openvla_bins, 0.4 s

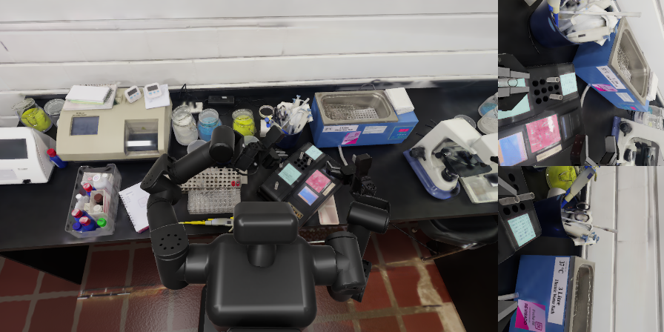R 356 -33 1141, -26 -64 72, 96 -22 15, 107. L 129 -39 1110, 65 -3 76, 53 73 -43, 10. Camera 1131, 2 -53 -85

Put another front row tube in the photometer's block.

128 128 128 128 128 128 255 193 118 131 128 132 133 0
